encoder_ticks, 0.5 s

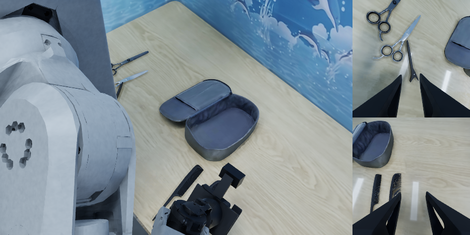R joints 44 -46 14 134 -44 -25 -33, 284 -216 83, 69 12 -71, 15 -99 -2, 49. L joints -44 4 5 -133 55 49 -36, 277 240 59, 52 -7 -85, 41 -86 32, 34. Camera -72 -476 948, 39 47 -79, 77 -64 0
2553,1529,2212,3576,1548,1760,1670,49,1542,2091,2106,534,2678,2605,1643,34

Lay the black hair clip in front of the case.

2548,1509,2222,3575,1535,1779,1657,50,1551,2136,2078,552,2747,2539,1591,34
